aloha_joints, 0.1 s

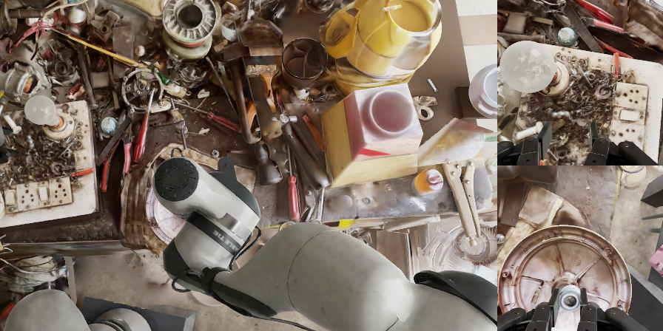R joints 42 25 17 -119 -13 143 132, 316 198 95, 2 0 -100, -92 -40 -2, 26. L joints -48 -42 95 -137 36 130 80, 363 608 156, 14 -23 -96, -87 -50 -1, 47. Camera 187 60 1212, 21 4 -98, 20 -98 0
[-0.837, -0.731, 1.658, -2.386, 0.631, 2.265, 1.395, 0.53, 0.727, 0.437, 0.292, -2.073, -0.221, 2.497, 2.311, 0.29]

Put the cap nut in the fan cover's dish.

[-0.948, -0.718, 1.751, -2.346, 0.673, 2.290, 1.380, 0.53, 0.749, 0.522, 0.293, -1.976, -0.229, 2.468, 2.301, 0.01]
